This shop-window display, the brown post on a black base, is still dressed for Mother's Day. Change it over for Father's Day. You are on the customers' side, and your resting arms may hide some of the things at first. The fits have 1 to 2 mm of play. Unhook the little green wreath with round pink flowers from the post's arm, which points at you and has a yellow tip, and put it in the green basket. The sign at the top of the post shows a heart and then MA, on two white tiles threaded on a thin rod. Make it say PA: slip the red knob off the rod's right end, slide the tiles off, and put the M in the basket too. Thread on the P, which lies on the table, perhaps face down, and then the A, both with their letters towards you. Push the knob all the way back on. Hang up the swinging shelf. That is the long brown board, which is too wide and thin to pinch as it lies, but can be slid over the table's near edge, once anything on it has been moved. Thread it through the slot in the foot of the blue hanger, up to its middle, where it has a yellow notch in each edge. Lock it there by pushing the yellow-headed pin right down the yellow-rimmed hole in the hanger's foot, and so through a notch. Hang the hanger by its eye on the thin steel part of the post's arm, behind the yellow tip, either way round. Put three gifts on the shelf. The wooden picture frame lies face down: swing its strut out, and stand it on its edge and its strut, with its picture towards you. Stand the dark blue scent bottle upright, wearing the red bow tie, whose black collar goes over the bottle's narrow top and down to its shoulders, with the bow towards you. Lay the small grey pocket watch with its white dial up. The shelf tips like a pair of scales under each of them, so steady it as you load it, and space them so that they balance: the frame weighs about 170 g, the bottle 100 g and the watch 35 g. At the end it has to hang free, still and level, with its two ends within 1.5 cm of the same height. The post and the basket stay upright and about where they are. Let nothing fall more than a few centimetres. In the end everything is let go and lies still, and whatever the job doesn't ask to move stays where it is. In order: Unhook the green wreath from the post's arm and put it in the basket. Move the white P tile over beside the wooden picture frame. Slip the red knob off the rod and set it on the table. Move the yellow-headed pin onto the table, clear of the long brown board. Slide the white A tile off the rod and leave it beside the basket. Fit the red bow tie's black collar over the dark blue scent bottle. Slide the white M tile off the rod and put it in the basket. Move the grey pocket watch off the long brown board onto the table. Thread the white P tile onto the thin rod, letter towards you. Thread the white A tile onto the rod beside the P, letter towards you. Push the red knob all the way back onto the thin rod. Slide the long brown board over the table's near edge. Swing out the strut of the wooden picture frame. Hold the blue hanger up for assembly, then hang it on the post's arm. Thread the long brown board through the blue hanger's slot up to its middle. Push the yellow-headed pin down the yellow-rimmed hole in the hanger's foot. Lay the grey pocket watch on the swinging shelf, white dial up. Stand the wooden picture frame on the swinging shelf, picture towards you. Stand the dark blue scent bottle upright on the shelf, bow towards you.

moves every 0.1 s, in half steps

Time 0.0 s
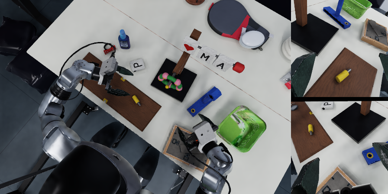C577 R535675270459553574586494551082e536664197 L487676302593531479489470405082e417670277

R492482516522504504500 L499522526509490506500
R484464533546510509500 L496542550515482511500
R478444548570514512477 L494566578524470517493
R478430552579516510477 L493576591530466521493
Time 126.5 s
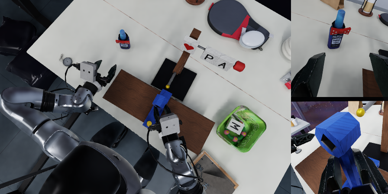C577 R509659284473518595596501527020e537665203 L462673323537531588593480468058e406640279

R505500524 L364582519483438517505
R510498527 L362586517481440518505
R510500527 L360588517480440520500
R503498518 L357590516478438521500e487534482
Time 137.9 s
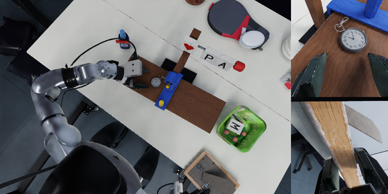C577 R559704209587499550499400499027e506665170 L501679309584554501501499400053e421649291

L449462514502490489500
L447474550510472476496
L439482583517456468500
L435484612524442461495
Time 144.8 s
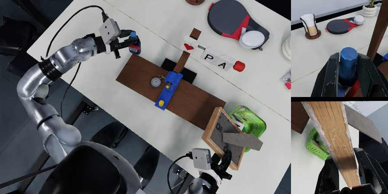C577 R562665246560539569557418497027e525655174 L492648335589525539539505408021e416642288

R481460536524462554490 L506482447498522501490
R498460528524464564490 L508480443499524498490
R506470525521468574490 L507484441498524501490
R499474530519466578490 L508482443499524498490
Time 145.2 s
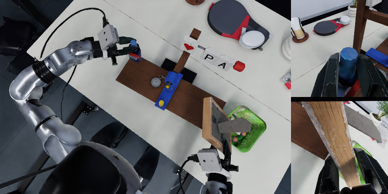C577 R556657254525543587580441507027e529657179 L493645326593526526526505404021e413638286

R492484540514468581490 L507488455499518498490
R486494546508470587490 L504498468499514498490
R479506554501470590490 L502506479499508498490
R477516558495472592490 L501512484500506500490
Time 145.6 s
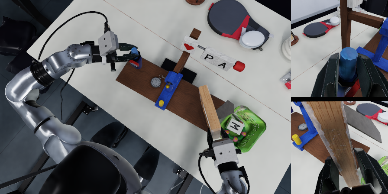C577 R549653265484540590594479526027e537655189 L493645320595526519518504402021e412637285

R475520562492472592490 L503518490
R475520565491472590490 L502524496
R479524557489476581490 L500520500
R486520546490482569490 L498512501
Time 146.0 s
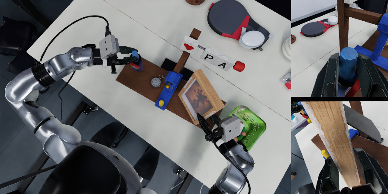C577 R541655276451530582587521544027e542656203 L494647319595525518517504402021e412638285

R500532527492490547490 L500506503
R508538514496498532490 L500506503
R516526506498504518490 L500506503
R518508502501506512490 L498508501
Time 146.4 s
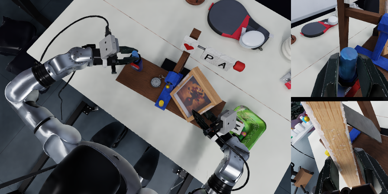C577 R539661279443526578581534547027e541658207 L494647319595525518517504402021e412638285

R518498502501506509490 L498506501
R518496502501506509490
R518496502501504509490
R518496502500504510490
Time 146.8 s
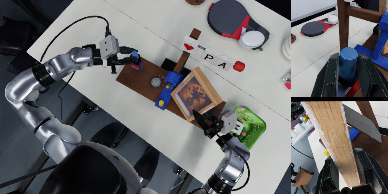C577 R540661279444525579581535547027e541658207 L493648319595526518517504402021e412638285

R516494501501504509490
R507494500502504506490
R503496500
R503496500
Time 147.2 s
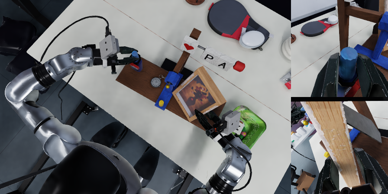C577 R541661279444523580581537546027e541658207 L493648319595526518517504402021e412638285

hold
hold
R504508499 L498506501500502500490
R509516499500498503490 L497512502500504500490
R509520499 L498514504
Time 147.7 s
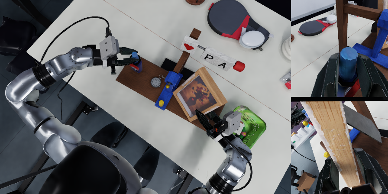C577 R542662279444522580580538546027e541658208 L493649318595526516515504401021e412638285

R509526499 L498514504
R503518500 L500510503500502500490
R502516499 L500508503
R499516498 L500506503
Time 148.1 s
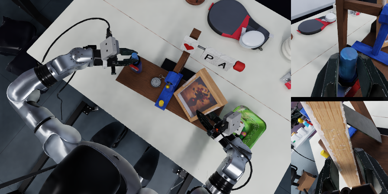C577 R543664279444521580580538546027e541659208 L493652319595526515514504401021e412640285

R499516498 L500504503
R499514498 L500504500
R499510498 L500502500
R499508498
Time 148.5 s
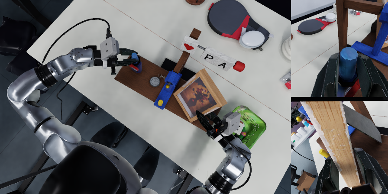C577 R543665279444521580580538546027e541660208 L493652319595526515514504401021e412640285

R499508498
R499508498
R500508500
R500506500
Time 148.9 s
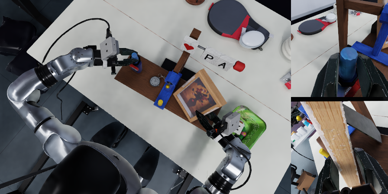C577 R543665279443521579580538547027e541660208 L493652319596525515515504401021e412640285

R500506500
hold
hold
R500502500500500500522 L498502501501500502536
R500502500500500500522 L500502500501500502536
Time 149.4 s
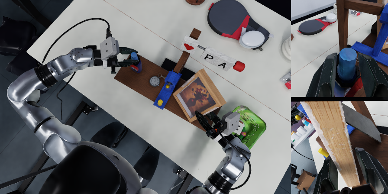C577 R543666279443522579580538547037e541660208 L493652319595526515515504401037e412640285

R500500500500500500518 L500500500500500500529
L500500500500500500509
hold
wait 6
R508496484 L487486499
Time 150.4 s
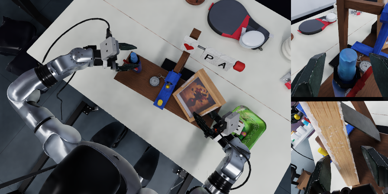C577 R543666278443522579580538547047e541660207 L493652319595526515515505401056e411638284

R516492467 L477474499
R524488448 L461462493
R526484440 L453454489
R529482440 L449442487501504492500
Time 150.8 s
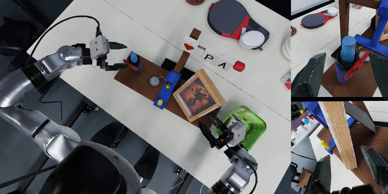C577 R547665270443523579580538546047e541658203 L485648318594531515514506401056e410626278

R527482444 L453432489502502486500e517414451
R517488466 L462468498494498487500
R508494484 L475498506492494496500
R502498496 L486516508491494501500
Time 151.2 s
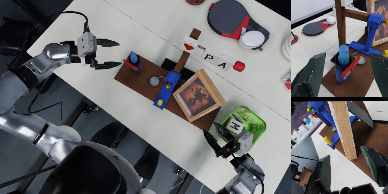C577 R549663264443522579580538547047e541656199 L480641316596526514513506401056e412616273

R502500496 L493508507
R502500496 L495506506
R502500496 L495504506
L496502505
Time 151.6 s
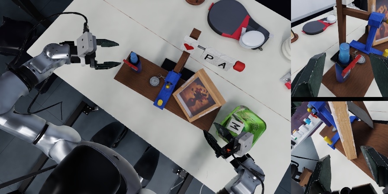C577 R550663264443522579580538547047e541656199 L480642317595526514514504401056e412616273

L498502504
hold
hold
hold
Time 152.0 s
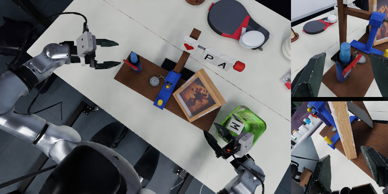C577 R550663264443522579580538547047e541656199 L479642317595526515514504401056e412616273

hold
hold
hold
hold
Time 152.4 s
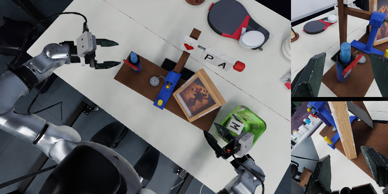C577 R550663264443522579580538547047e541656199 L479642317595526515515504401056e412616273

hold
hold
hold
hold
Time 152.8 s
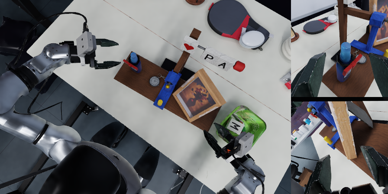C577 R550663264443522579580538547047e541656199 L479642317595526515515504401056e412616273

done
